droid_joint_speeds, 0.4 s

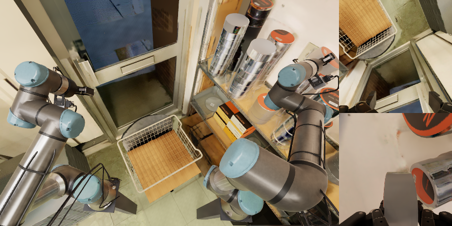R joints 58 -97 109 -176 -112 -66, 529 -643 436, 57 -78 -26, 10 37 -92, 51. L joints 73 -127 112 -102 -81 -16, 369 427 314, 47 1 -88, -3 100 0, 88. Camera -119 11 966, 54 1 -84, 6 -100 2

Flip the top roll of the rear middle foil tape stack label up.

[0.00, 0.09, 0.04, -0.54, 0.00, -0.29, 0.87, 0.00, 0.00, 0.00, 0.00, 0.00, 0.00, 0.00]
